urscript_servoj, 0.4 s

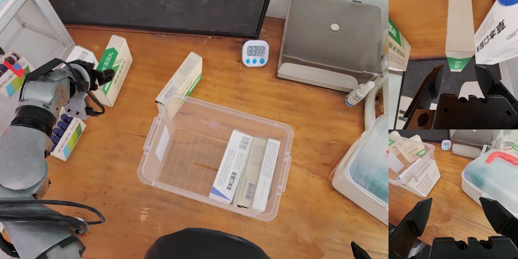R joints 11 -36 -66 -49 15 75 84, 172 -269 190, 72 36 -59, 40 -92 -8, 82. L joints -89 70 -95 48 83 -29 18, 412 326 112, 69 -3 -72, 6 100 1, 57. Camera 111 31 722, 32 8 -94, 23 -97 0
servoj([0.1894, -0.6334, -1.1563, -0.8543, 0.2673, 1.3032, 1.4642]) # right
rq_move(0) # right
servoj([-1.5574, 1.2280, -1.6529, 0.8427, 1.4411, -0.4989, 0.3153]) # left
rq_move(79) # left

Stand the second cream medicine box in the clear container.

servoj([-1.4861, 1.2146, -1.6451, 0.8324, 1.4109, -0.4267, 0.2991]) # left
rq_move(90) # left
